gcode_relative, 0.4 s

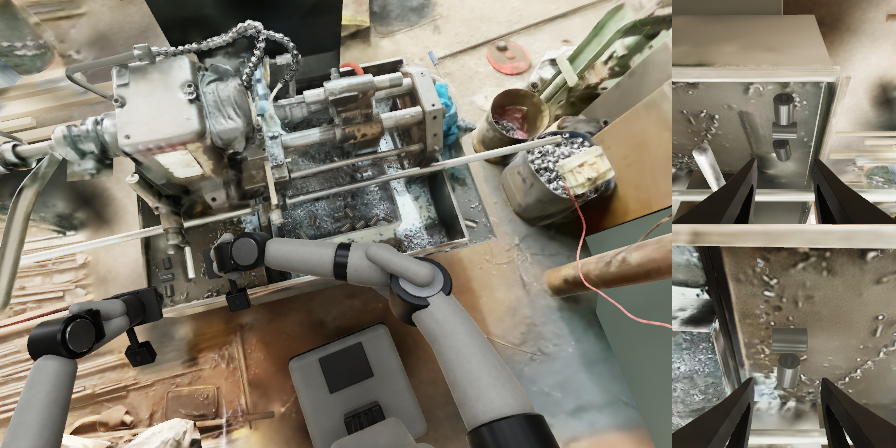R 479 139 173, 21 -2 -98, 12 99 1, 42. L 448 335 209, 28 -3 -96, 12 99 1, 35. Camera 256 -22 986, 26 -10 -96, -35 -94 0

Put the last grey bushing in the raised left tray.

T1 G91 G1 X-10.0 Y-61.5 Z-7.7 A-0.7 B-1.4 C-0.3 S42.5
T2 G91 G1 X0.0 Y0.0 Z0.0 A0.0 B0.0 C0.0 S35.1
